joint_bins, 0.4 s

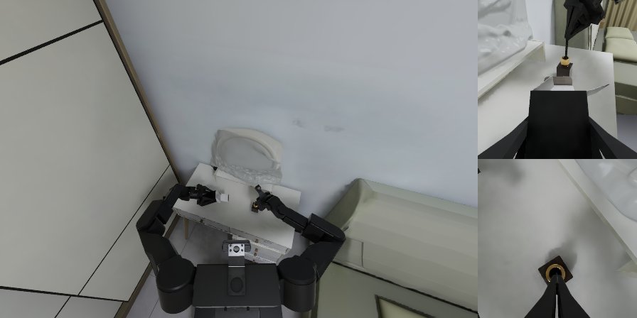R joints -45 42 63 -108 -56 -20 55, 462 -125 142, 51 38 -77, 61 -80 1, 1. L joints 57 -36 -66 52 22 -72 34, 492 153 143, 0 -97 -22, -100 0 0, 50. Camera -78 -11 1206, 63 0 -78, -1 -100 -1

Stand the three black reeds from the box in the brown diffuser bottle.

128 128 128 128 129 128 129 76 128 128 128 128 128 128 128 119
